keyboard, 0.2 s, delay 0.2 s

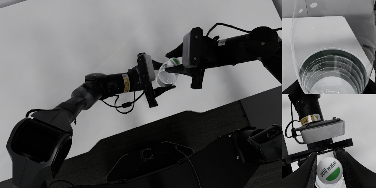R 78 615 191, -75 66 3, 5 1 100, 30. L 81 751 188, 91 36 20, 22 -2 -97, 59. Camera 864, 0 98 18, 100 0 0

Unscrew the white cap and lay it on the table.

R> d1 r23 w1 e5 x30 L> d1 r1 w1 x41
